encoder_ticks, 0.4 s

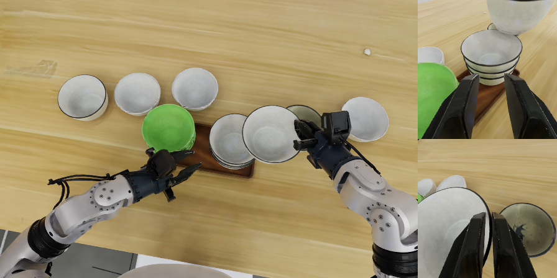R joints -21 -60 0 -14 90 58 -14, 353 -160 176, 74 42 -52, 36 -91 -22, 6. L joints -6 47 -21 -43 -51 45 -1, 264 33 134, 60 -71 -36, -76 -65 1, 24. Camera 123 -20 693, 32 5 -95, 15 -99 0
1813,1366,2051,1889,3076,2711,1893,6,1976,2588,1811,1553,1463,2558,2031,24

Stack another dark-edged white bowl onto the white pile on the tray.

1726,1440,2142,1906,3049,2715,1879,0,1976,2588,1811,1553,1463,2558,2031,24
